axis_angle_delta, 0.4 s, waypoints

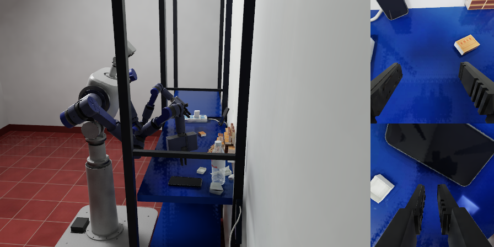R 482 -308 86, 8 -3 -100, -89 -44 -6, 12. L 443 378 109, 72 -1 -69, -1 -100 0, 55. Camera 641 -1775 836, -10 93 -34, 99 10 0

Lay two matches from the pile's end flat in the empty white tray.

right position: 2.4 8.3 -0.5; rotation: -0.13 -0.16 0.98 28.6; gripper: 1.1
left position: 5.4 -3.8 -2.2; rotation: 0.10 0.74 -0.67 21.7; gripper: 5.4
